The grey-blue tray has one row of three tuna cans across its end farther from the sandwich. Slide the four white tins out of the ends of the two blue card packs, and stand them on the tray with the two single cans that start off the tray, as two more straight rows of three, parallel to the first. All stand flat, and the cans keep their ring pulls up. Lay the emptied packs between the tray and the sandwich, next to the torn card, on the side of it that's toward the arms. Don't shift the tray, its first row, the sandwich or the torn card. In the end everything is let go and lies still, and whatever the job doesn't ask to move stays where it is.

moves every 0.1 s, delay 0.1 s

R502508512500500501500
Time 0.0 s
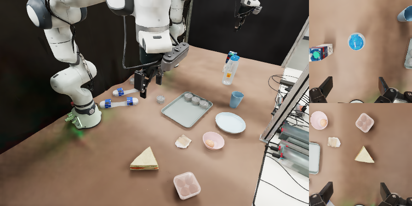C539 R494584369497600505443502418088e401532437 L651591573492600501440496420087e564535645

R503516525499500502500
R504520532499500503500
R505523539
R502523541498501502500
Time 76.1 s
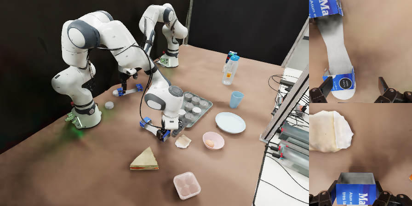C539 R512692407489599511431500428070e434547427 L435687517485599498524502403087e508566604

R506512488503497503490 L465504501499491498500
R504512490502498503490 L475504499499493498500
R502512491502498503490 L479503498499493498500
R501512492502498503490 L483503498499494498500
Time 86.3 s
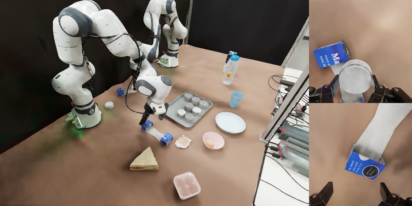C539 R477688438461591513472502404088e422538438 L459684524488599501510502401063e513554613

R465491519498490503500 L536491493498508503490
R465491519498490503500 L537491491498508503490
R467491517498491503500 L534491491498508503490
R466491518498491503500 L536491490498508503490
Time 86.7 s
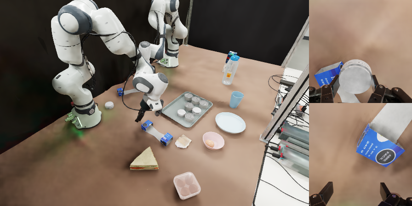C539 R469688444456589510481502402088e420537441 L473685524487599502502502400063e518551613

R465492518498490503500 L537491489498508503490
R467492517498491502500 L534491489498508503490
R467492518498491502500 L535491487498508503490
R466492519498490502500 L536491486498508502490
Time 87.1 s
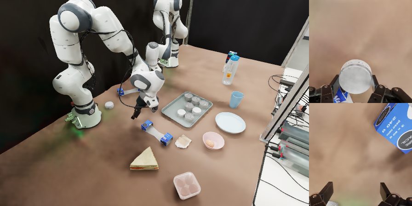C539 R461688451451587506490501401088e417536444 L486685522487599503494502400063e524550612

R468492517498491502500 L533491487499508502490
R467492517498491502500 L535491486499508502490
R466493518498491502500 L537491485499509502490
R468493516498491502500 L534491486500508502490
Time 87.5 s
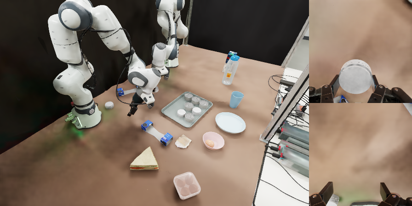C539 R453688457447585502499501400088e415535447 L498685519486599503485501401063e528549611

R468493516498491502500 L536491484500508502490
R467493516498490502500 L537490481500508502490
R470493515498491502500 L534490479499508502490
R469494515498490501500 L535491475499508502490
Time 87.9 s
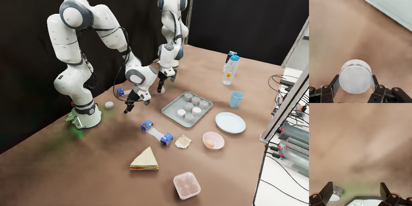C539 R444688464444583497508502400088e413535449 L510685517486599504477501403063e532549610

R468494516497490501500 L536492471499509502490
R470495513497491501500 L533494471500508501490
R469495514497491501500 L535497466500508501490
R469495514497491501500 L536500462500508500490
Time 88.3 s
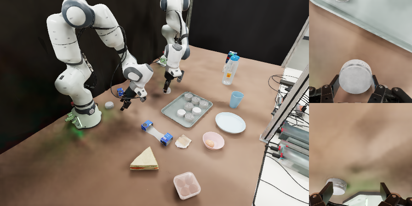C539 R436688471441580492517503402088e412534452 L521683514485599505469500405063e537550608

R471496512496492501500 L534502461500508500490
R471496513496491501500 L535504459500508500490e515525471
R472497513495492501500 L535505458500508499490
R473498512495493501500 L533504459500508499490
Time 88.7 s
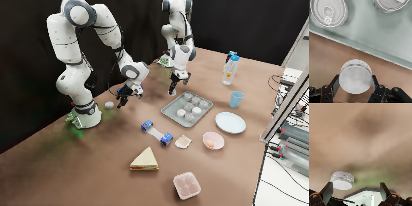C539 R428688477439578486527504404088e411534455 L532684507484598506463500407063e540553604

R480498507495495500500 L524503466500506499490
R482499505496496500500 L520502469500506499490
R484500504496497500500 L517502472500505499490
R485500504496497500500 L516501474500505498490
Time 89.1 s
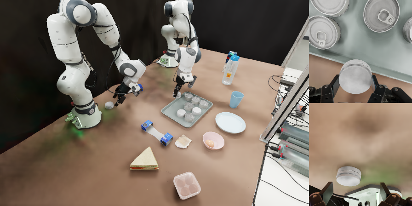C539 R423688481439577481533503406088e410534457 L539685501483598507458499409063e543557599

R485501504496498500500 L516501475500505498490
R486501503496498500500 L515501477500504498490
R487502503497499500500 L514501478500504498490
R488502502497499501500 L514500480500504498490
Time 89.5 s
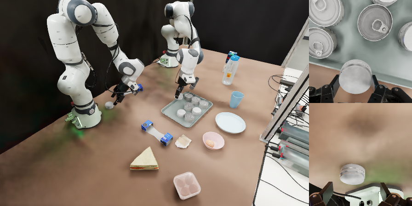C539 R420687483439576478537503407088e409534458 L542685498484598507455499411063e544560597

R489502502497499501500 L513500480501504499490
R489502502496499501500 L513500481501503499490
R490502502496500501500 L512500482500503498490
R491502502497501500500 L510501483
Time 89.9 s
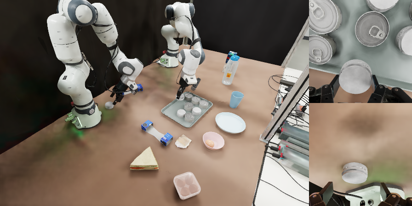C539 R418687484439576476539503408088e409534458 L545685496483598508454499411063e545561595

R493502501497501500500 L507501486
R495502500497501500500 L506500487
R495502499497501500500 L506500487
R495502499497501500500 L506499487
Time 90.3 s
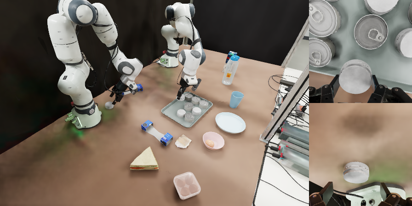C539 R418687484439576476539503408088e409535459 L546686495484598508453499412063e545562595

R495502499497501500500 L505499488
R496502499 L503499489
R497502498 L501498492
R499501498 L500498496
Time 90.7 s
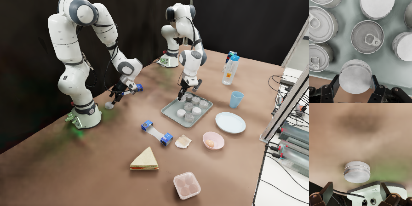C539 R417688485439575475538501408088e410535459 L547686493485599508451500413063e546564593

R501501497 L499498499
R502501497 L499498501
R502500497 L499499502
R502500498 L499499502
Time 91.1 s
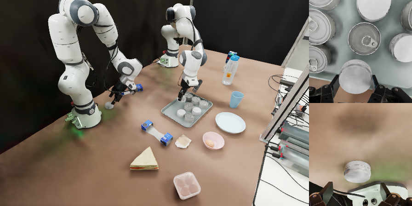C539 R416688485438575475538500407088e410535459 L547686491485599508451500413063e546565593

R501500498 L499499502
R501500498 L500499502
L500499502
L500499502
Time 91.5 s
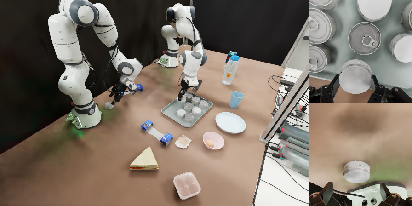C539 R416688484439575475538500408088e410535459 L547686491485599508452500412063e546565593

L500499502
L500499502
L500499502
L500499502
L500499502
L500499502
L500499502
L500499502
R498504500 L500504502
R495508501 L501509502
R494512500 L501513501
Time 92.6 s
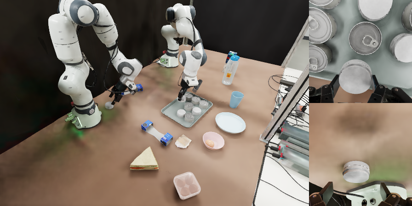C539 R416688484439575475538500408088e410535459 L547686492485599508452500412063e546565593

R492515500 L501516499
R492516501 L501518496
R492515501 L501519494
R494512502 L500517492
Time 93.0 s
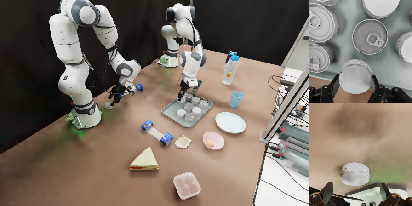C539 R414691483440575474539500408088e412535459 L547688494485598510452502412063e546565593

R495511502 L500517492
R495511502 L500517491
R496510502 L499515491
R495511502 L499516491
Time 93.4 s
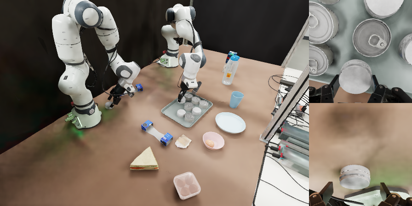C539 R413693482439575474539500408088e415536459 L547691494486599510452502412063e546566592

R494511502 L499517491
R495509503 L499515491
R496507503 L499513491
R498505503 L499510491
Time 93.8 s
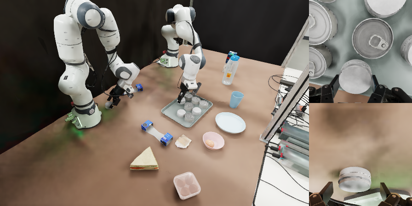C539 R412695482439575474539500408088e417537459 L547693494486599510452502412063e546567591

R499504503 L499508490
R500504503 L499507492
R499504503 L499505493
R499503502 L499503494
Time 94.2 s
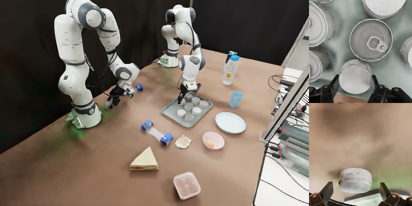C539 R412696482439575474539500408088e418537460 L547695493487599508452501412063e546568591

R499502502 L499500495
L499499496
L499498498
R502499501
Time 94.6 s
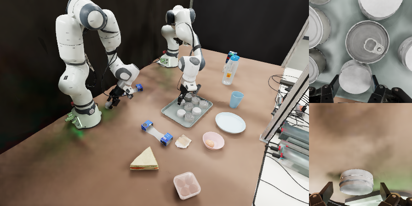C539 R411696483439575475538500408088e419538460 L547696492487599508452500412063e546569590

R502499501
R502499501 L501500502
R502499501 L501500502
L501500502
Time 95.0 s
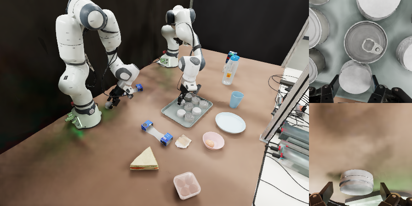C539 R411696483439575475538500408088e419538460 L547695491486599507452499412063e546569590

L500500502
L499500502
L499500502
hold
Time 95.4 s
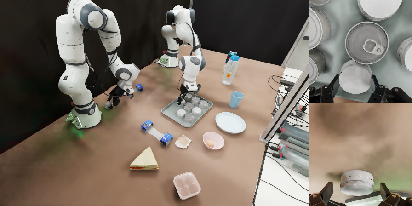C539 R412696483439575475538500408088e419538460 L547696492486599508452500412063e546569590

hold
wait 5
R500499499500500500460 L500499500501499500516
R500499499500500500460 L500499500501499500516
R500499499500500500460 L500499500500499500516
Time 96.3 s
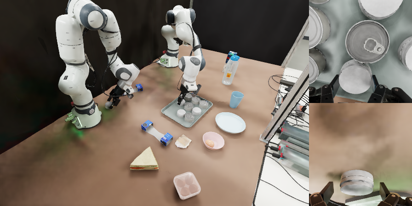C539 R412696483439575475538500408078e419538460 L547696492485599508452500412064e546569590

R500499499500500500460 L501500499500499500513
R500499499500500500460
R500499499500500500460 L501502502
R500499499500500500460 L501502502
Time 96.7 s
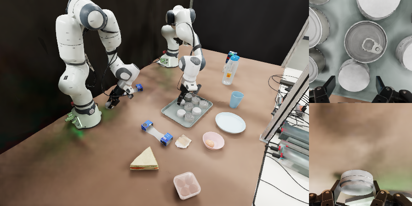C539 R412696483439575475538500408063e419538460 L547695492485599508452500412078e546569590

L501502502
L500502502
L500502501
L500502501
R500495500 L500499501
R500492500 L500497501
R501485500 L500492501
R502478501 L500488501
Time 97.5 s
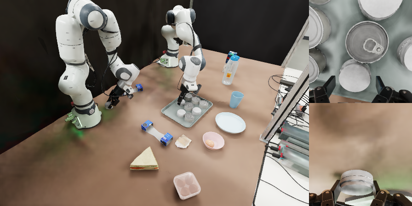C539 R411696483438574474538500408063e418538460 L547695492485599508452500412078e546569590

R505466501 L500481501
R508457501501501497490 L500474501
R523462499502504496490 L505469504
R536470497502506496490 L510467507
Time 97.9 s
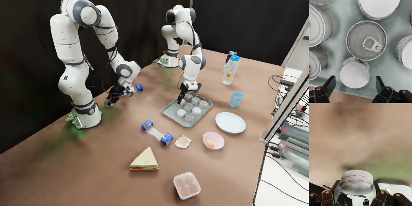C539 R412688483437573474537499407063e411535459 L547692492485598508452500412078e546568591

R539480498503508497490 L512470510
R543488498503510499490 L518472516500501499509
R546494498503510501490 L522473521500502498509
R544497497502508501490 L522475523500503498509
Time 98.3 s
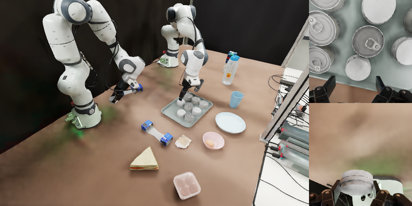C539 R423682482438576479530498405063e405533457 L550684492484598508454500411082e547564594

R545501500502509502490 L525474525499504498500
R545503502502510503490 L526474527499504498500
R542505503502510503490 L525476526500505497500
R545505502501510503490 L526475527500505497500
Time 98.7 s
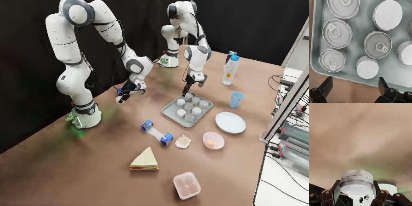C539 R436680480438577485521499402063e410534455 L556678497484598507454499411087e549559598

R547506502501510503490 L527475528500505497500
R544505502501510503490 L525476526499505497500
R546505502501510503490 L526476527499505497500
R548505502500510503490 L527475528500505497500
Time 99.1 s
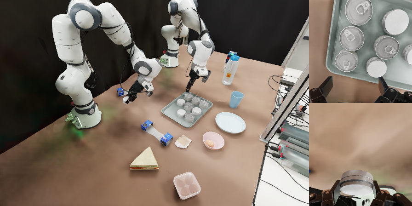C539 R449681479436577492512499401063e420537452 L562672502484598507453499412087e551554603

R545505502500510503490 L525476527500505497500
R547505502501510502490 L526475526500505497500
R549506501501510502490 L527475527499505497500
R546505500501510502490 L525477525499505497500
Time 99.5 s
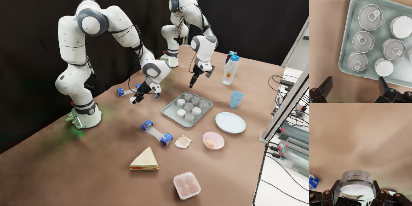C539 R461681478436576498502499400063e428541449 L569666507485599507453499412087e552549608

R547505500500510502490 L526476526499505497500
R549506500500510502490 L526476527500505497500
R546506501500509502490 L524477526500505497500
R548506501501510502490 L525476526500505497500
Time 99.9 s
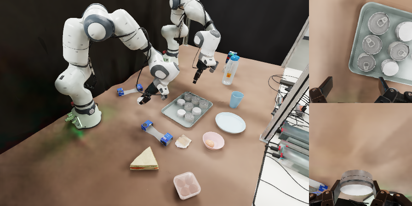C539 R476680477436576505491499400063e436546446 L576660513485599507452499412087e554545614

R550507501501510502490 L526476527499505497500
R547507501501510502490 L525478525499505497500
R549507501501510502490 L526477526499505497500
R550507501502511502490 L526477527500505497500
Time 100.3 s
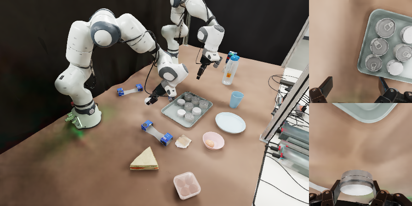C539 R487681476436577510483499401063e442550444 L582655517486599507451499413087e555543618

R547507502502510502490 L525478526500505497500
R549507503502511502490 L525478526500505497500
R550508504502512502490 L526478527499505497500
R548508506503511502490 L525480526499505497500
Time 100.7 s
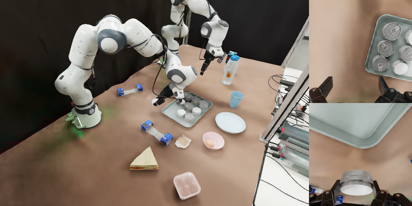C539 R500681474438577515475498403063e449557442 L589649522486599507450499413087e556541623

R550508506503512502490 L526480527499505497500
R549508507504512502490 L526480527500505497500
R547508508504512502490 L525482526500505497500
R536508509504509502490 L518486520500505497500
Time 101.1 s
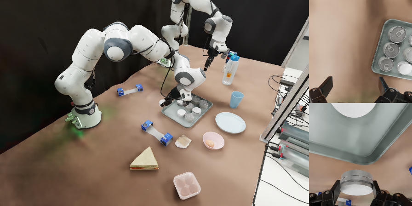C539 R513682472439577520466497406063e455564441 L596645528487599506450499414087e557539627

R531507509504508502490 L516488518500505497500
R527507510504508502490 L514490517500505497500
R526505510503508501490 L514491516500505497500
R524505509503507501490 L513491516500505497500
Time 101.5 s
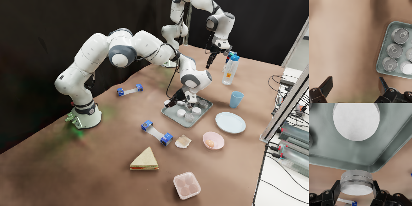C539 R521683472440576523461497408063e459571440 L600642531487599506449499414087e557538630

R521505509503506501490 L512491515500504497500
R518505510504506501490 L511491514500504497500
R517505510504506501490 L510492513500504497500
R516505510503505501490 L510492513500504497500
